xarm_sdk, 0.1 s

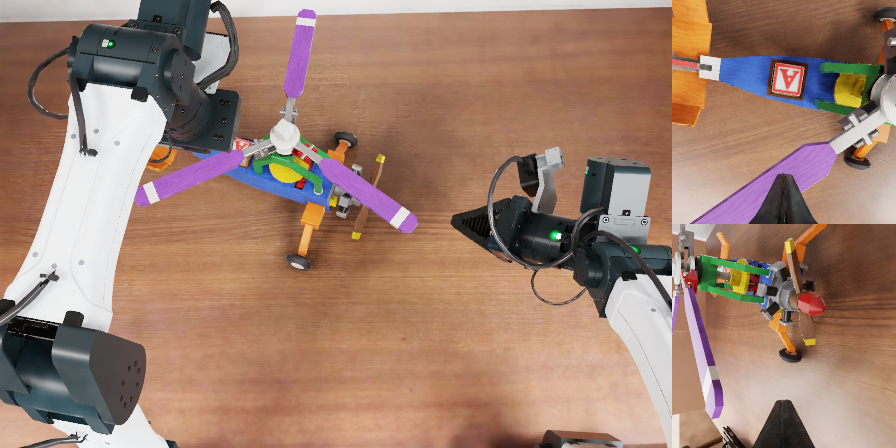R 301 -140 173, 42 76 -49, 0 -54 -84, 0. L 397 167 240, 27 -5 -96, -20 -98 0, 0. Camera 24 20 904, 36 0 -93, -3 -100 -1
right.set_servo_cartesian([301.3, -140.2, 172.9, -120.4, -13.1, -21.3])
right.set_gripper_position(0)
left.set_servo_cartesian([397.3, 167.0, 239.6, -179.9, -16.0, -11.6])
left.set_gripper_position(0)

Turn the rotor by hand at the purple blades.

right.set_servo_cartesian([301.3, -140.3, 173.0, -120.4, -13.0, -21.3])
left.set_servo_cartesian([409.7, 173.9, 224.6, -179.9, -15.1, -10.1])
